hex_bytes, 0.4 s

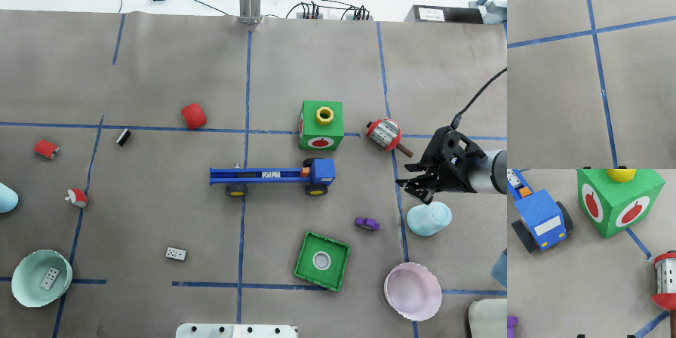R 356 704 246, -32 90 28, 56 -6 82, 40. L -839 582 242, -3 100 -4, 99 2 -17, 26. Camera 807, 1 94 35, 100 -1 0

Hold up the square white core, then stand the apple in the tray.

6EFA0E82C7F4A479508DF800800800800800800B2A
